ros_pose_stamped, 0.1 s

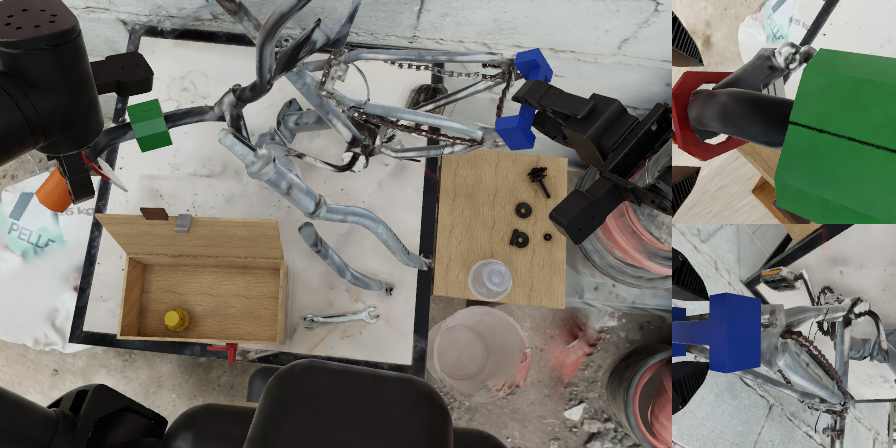R 497 -219 353, 57 49 -66, 26 66 70, 50. L 353 414 293, -34 21 -92, -77 -62 14, 80. Camera 155 13 1051, 22 2 -98, 9 -100 0
right_pose: {position: {x: 0.4975, y: -0.2193, z: 0.3534}, orientation: {x: 0.236, y: 0.881, z: 0.338, w: 0.231}}
right_gripper: {position: 0.0504}
left_pose: {position: {x: 0.3529, y: 0.4136, z: 0.2935}, orientation: {x: -0.878, y: 0.433, z: 0.203, w: 0.019}}
left_gripper: {position: 0.0802}

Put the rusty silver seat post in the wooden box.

right_pose: {position: {x: 0.4973, y: -0.2192, z: 0.3535}, orientation: {x: 0.236, y: 0.881, z: 0.338, w: 0.231}}
right_gripper: {position: 0.0510}
left_pose: {position: {x: 0.3673, y: 0.4128, z: 0.3162}, orientation: {x: -0.888, y: 0.429, z: 0.161, w: 0.033}}
left_gripper: {position: 0.0803}
